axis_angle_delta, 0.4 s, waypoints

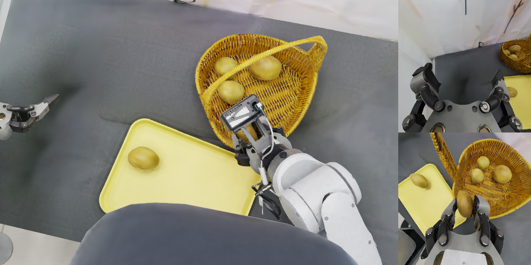R 360 -36 130, 44 50 -75, 73 -68 -3, 37. L 350 357 229, 93 -23 -28, -24 -97 0, 121. Camera 191 13 1034, 16 4 -99, 23 -97 0

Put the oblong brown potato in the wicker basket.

right position: 6.6 -3.8 -4.0; rotation: -0.95 0.27 0.15 7.2; gripper: 0.0
